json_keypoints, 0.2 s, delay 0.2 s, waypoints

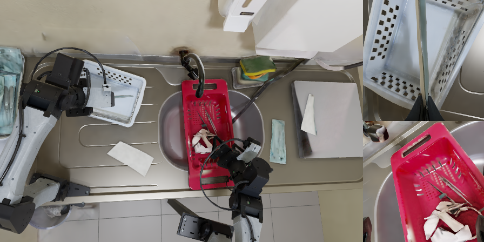R 310 -221 145, 75 33 -58, 4 -89 -46, 94. L 303 247 192, 30 -14 -94, -90 -38 -23, 4. Camera 134 49 979, 23 -12 -97, 27 -94 18
{"right": {"points": [220.8, -261.6, 214.0, 307.9, -170.8, 171.1, 312.8, -272.0, 118.7]}, "left": {"points": [266.6, 264.1, 304.7, 292.4, 242.9, 188.8, 313.7, 252.0, 194.4]}}

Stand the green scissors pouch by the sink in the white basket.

{"right": {"points": [241.2, -315.7, 210.0, 317.5, -223.4, 152.3, 324.9, -328.5, 107.5]}, "left": {"points": [274.3, 270.1, 297.3, 295.1, 257.8, 179.4, 314.1, 262.2, 183.9]}}
